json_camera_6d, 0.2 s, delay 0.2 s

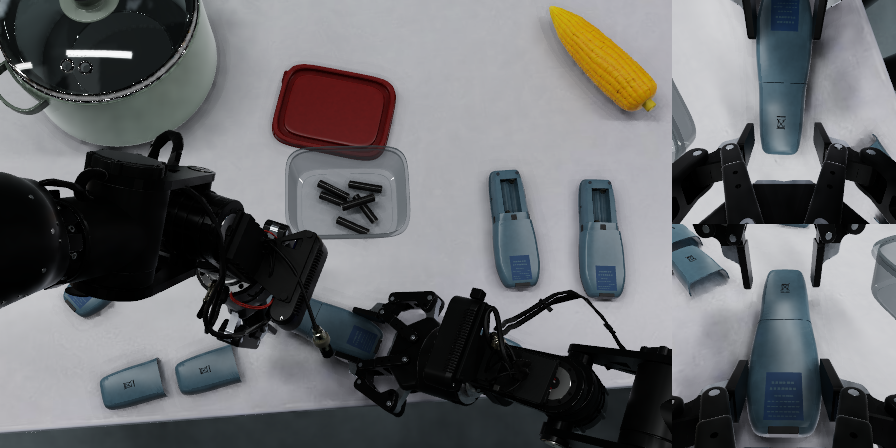R 20 130 859, -75 -13 65, 39 -88 28, 52. L -69 94 862, 21 36 91, -37 89 -27, 59. Camera 877, -1 -31 -95
{"right": {"position": [0.020, 0.130, 0.859], "rotation": [-0.535, -0.462, -0.708, 0.390, -0.878, 0.278], "gripper": 0.052}, "left": {"position": [-0.069, 0.094, 0.862], "rotation": [0.908, 0.277, -0.316, -0.366, 0.890, -0.272], "gripper": 0.059}}

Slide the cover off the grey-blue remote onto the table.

{"right": {"position": [0.020, 0.131, 0.859], "rotation": [-0.539, -0.460, -0.705, 0.387, -0.879, 0.278], "gripper": 0.012}, "left": {"position": [-0.065, 0.097, 0.865], "rotation": [0.903, 0.294, -0.314, -0.383, 0.882, -0.275], "gripper": 0.060}}
